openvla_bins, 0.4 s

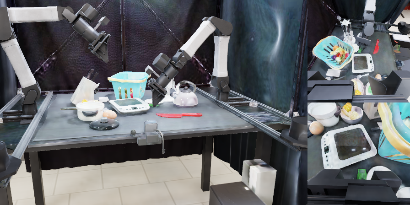R 6 7 1353, -64 74 18, -4 -27 96, 24. L -225 -194 1258, 69 59 41, 35 22 -91, 73. Camera 373, 0 -97 -26

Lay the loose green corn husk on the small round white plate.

129 130 115 128 128 128 84 128 128 128 128 128 128 252
